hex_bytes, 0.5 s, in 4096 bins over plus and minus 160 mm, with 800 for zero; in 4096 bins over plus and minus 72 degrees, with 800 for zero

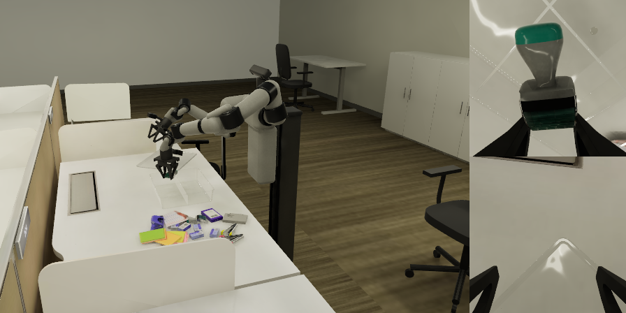R -448 678 2146, -64 68 -36, -48 1 88, 89. L -308 738 1752, 1 100 -1, 91 -1 -42, 37. Base. Camera 845, 0 34 94, 100 0 0

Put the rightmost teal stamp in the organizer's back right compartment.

80080080080080080002CA0F46282F8067F5BDBFFF800800800
